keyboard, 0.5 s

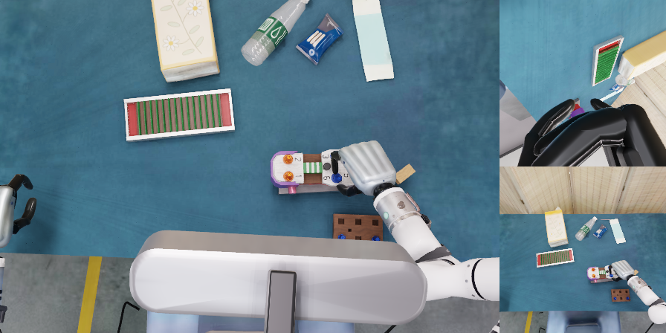R 180 999 164, -58 79 -20, -27 5 96, 23, tips -22 103 112, -42 122 137, -43 79 92, -54 79 74, -68 84 61. L -414 931 125, 62 67 40, -6 -47 88, 17, tips 28 98 114, 53 115 133, 49 78 87, 63 78 74, 72 83 55. Camera 1117, 0 98 19, 100 0 0

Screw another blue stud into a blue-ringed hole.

R> d1 f2 s1 i5 q1 j1 z7
